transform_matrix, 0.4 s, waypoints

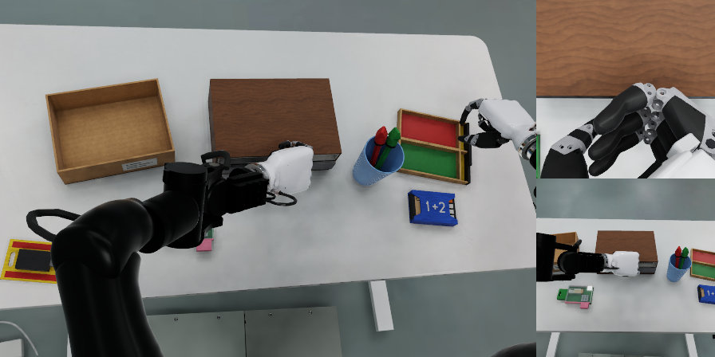R 550 -349 104, 21 57 -79, 98 -16 14, 26, tips -45 122 184, -48 169 203, -49 123 148, -68 130 138, -87 137 128. L 460 25 64, 25 2 -97, 7 -100 0, 39, tips 36 108 189, 38 182 200, 43 125 148, 65 130 140, 85 134 133. Camera 136 203 911, 34 -17 -92, -4 -99 17
right matrix: 0.049 0.977 0.210 0.550 0.803 -0.164 0.572 -0.349 0.593 0.140 -0.793 0.104; gripper: 0.026; thumb: -0.045 0.122 0.184; index: -0.048 0.169 0.203; middle: -0.049 0.123 0.148; ring: -0.068 0.130 0.138; little: -0.087 0.137 0.128
left matrix: 0.964 0.070 0.255 0.460 0.067 -0.998 0.019 0.025 0.255 -0.001 -0.967 0.064; gripper: 0.039; thumb: 0.036 0.108 0.189; index: 0.038 0.182 0.200; middle: 0.043 0.125 0.148; ring: 0.065 0.130 0.140; little: 0.085 0.134 0.133

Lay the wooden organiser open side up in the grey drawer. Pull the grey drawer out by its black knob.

right matrix: -0.028 0.996 0.085 0.553 0.926 -0.006 0.379 -0.338 0.378 0.089 -0.922 0.033; gripper: 0.023; thumb: -0.045 0.121 0.184
left matrix: 0.963 0.065 0.262 0.461 0.063 -0.998 0.016 0.023 0.262 0.001 -0.965 0.066; gripper: 0.038; index: 0.038 0.181 0.200
